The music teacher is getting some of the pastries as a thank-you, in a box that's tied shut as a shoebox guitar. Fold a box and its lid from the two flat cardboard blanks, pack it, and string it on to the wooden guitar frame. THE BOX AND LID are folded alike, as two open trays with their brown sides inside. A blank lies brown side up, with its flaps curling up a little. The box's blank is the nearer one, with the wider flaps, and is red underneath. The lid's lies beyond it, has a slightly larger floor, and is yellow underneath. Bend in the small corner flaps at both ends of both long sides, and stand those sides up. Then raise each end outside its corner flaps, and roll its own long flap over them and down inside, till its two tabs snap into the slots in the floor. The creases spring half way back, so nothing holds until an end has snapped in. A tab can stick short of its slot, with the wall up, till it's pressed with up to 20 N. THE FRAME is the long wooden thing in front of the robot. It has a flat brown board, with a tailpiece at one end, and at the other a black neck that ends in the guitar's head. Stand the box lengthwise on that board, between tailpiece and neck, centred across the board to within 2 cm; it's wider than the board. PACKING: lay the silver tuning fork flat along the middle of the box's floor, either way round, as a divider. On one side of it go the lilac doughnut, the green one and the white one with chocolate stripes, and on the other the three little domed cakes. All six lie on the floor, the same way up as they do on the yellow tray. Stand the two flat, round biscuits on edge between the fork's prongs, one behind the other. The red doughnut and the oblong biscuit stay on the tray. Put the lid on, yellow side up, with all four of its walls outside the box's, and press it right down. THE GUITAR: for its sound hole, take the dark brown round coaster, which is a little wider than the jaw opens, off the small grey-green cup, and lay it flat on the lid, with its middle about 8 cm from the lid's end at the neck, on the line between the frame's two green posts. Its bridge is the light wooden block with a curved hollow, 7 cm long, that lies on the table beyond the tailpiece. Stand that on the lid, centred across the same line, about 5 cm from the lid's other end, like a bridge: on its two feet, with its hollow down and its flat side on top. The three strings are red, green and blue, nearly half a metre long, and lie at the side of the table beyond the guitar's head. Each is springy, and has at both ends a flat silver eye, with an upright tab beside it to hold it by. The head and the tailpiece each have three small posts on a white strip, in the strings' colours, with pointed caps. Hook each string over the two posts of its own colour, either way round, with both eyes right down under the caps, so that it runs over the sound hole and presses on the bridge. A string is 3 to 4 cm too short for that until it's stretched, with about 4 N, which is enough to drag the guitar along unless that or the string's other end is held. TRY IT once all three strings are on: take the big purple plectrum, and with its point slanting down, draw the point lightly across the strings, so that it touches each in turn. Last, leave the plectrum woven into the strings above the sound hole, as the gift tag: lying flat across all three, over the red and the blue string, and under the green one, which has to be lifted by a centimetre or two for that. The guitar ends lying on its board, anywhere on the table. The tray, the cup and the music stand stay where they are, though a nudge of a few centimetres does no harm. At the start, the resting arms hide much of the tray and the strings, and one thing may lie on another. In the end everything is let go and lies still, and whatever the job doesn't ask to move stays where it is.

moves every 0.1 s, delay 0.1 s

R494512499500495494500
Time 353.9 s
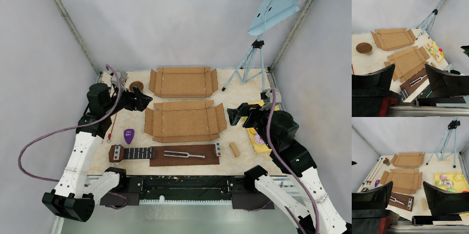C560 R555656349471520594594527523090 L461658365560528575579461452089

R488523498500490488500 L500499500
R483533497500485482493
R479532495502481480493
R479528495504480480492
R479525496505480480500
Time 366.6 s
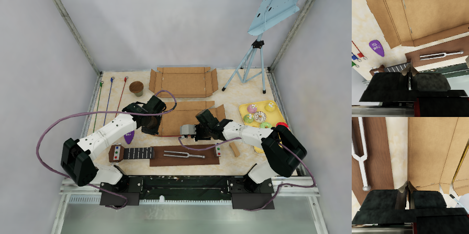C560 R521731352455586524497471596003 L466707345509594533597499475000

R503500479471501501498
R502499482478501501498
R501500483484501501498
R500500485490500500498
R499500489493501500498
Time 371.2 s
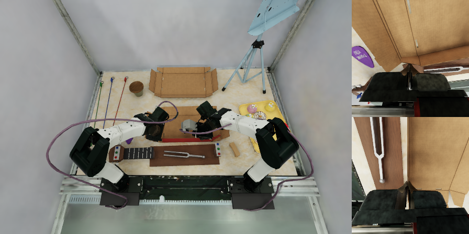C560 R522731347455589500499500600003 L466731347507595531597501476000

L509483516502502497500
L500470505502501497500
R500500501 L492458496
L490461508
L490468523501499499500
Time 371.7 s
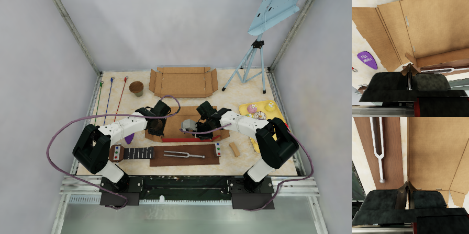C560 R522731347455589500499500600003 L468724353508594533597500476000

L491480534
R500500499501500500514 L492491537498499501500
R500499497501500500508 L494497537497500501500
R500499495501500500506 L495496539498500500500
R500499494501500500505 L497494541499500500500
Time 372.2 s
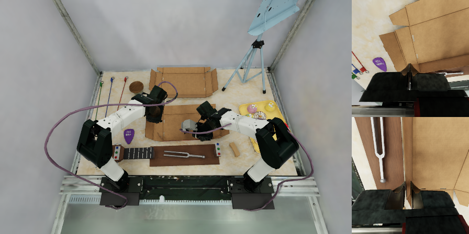C560 R522731346455589499499501600012 L467716368507593536598500480000

R499499493502500500506 L497493542500500499500
R499499491502500500506 L497493542499500499500
R501492488502499501516 L496494542499499499500
R503485488503500501516 L495494542
R504479488503500501511 L495494540499499500500
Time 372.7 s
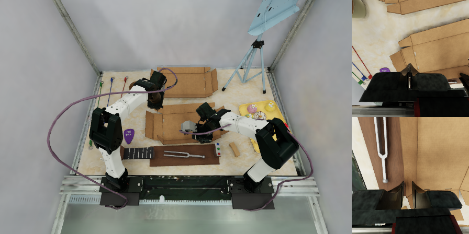C560 R522730344455590498499502600027 L467714387507592538599500483000

R506469493503500501500 L495497524
R508462499 L495499509
R506468502 L495501497497502500500
R502474520502499502509 L496500497497502500500
R503484531500499503509 L496500499
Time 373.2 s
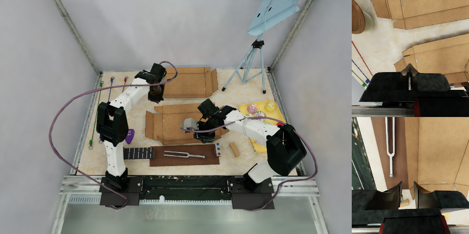C560 R523721343455589498500503600033 L467713395505592538599501485000

R502489543499499503507 L497500500
R500495548499498503507 L497500500
R498497545498496504506 L497501500
R497497544498495505500 L497501500
R497497532499495504500 L497501500
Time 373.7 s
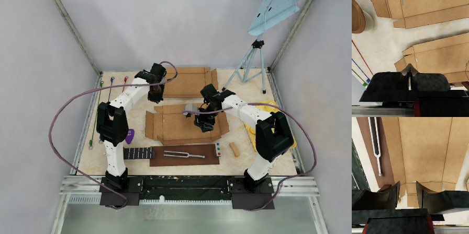C560 R524718360452588495503508600046 L467712395505592538599501484000

R498497531499495504506 L497501500
R498497532499496504506 L498501500
R496496541499496505505 L498501500
R497498532499496504500 L497501500
R501501532498497503507 L497501500
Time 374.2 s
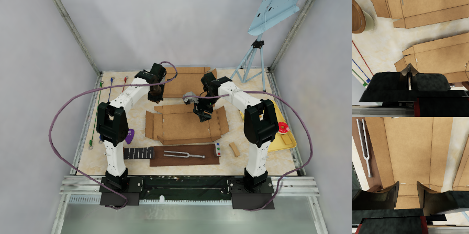C560 R522718375448585491502512599052 L467712395505592538599501484000

R501502530497497503506 L498501500
R499503536497497504505 L497500500
R499504528498496504500 L497501500
R502505521497497503500 L497501500
R502503516498497502500 L498500500
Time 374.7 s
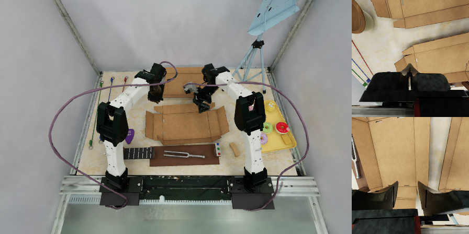C560 R521721389445583488502515599058 L467712395505592538599501484000

R500501517499497503500 L498501500
R500501511500497502500 L497501500
R501501508499497502506 L497501500
R502500507499497502506 L497501500
R500499509500497502500 L498500500
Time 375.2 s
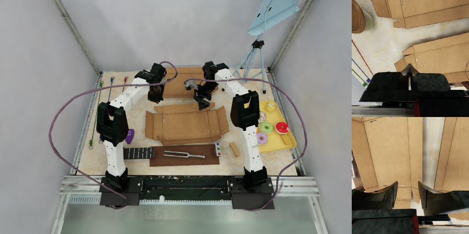C560 R522723395443581485501519598061 L467712395505592538599501484000

R501501508 L498501500
R501501506 L497501500
R501501506500498501500 L497501500
R501500507 L497500501
R502500505 L497501500
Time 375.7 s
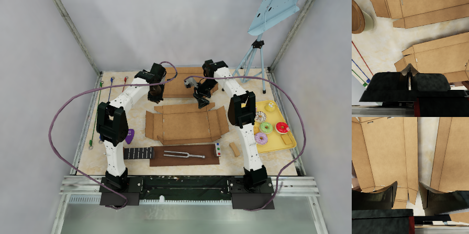C560 R521724399443580484501520598063 L467712395506593538599500484000

R502499503 L498500500
R502498500 L498500500
R501497500 L498500500
R500497501501498502500 L498500501
R500497502502498502500 L498500500
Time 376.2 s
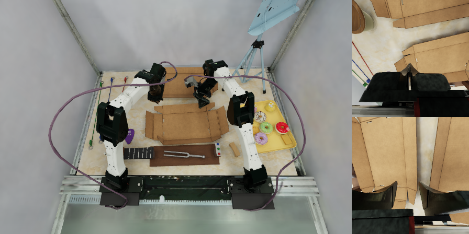C560 R522725400443580483501521598063 L466712395506593537599500484000

R500497502502498502500 L498500501
R500498501502498501500 L498500501
R500499501502498501500
R500499501502498501500 L498500501
R500499501502498501500
R501499501502498501500
R501499501502498501500
hold
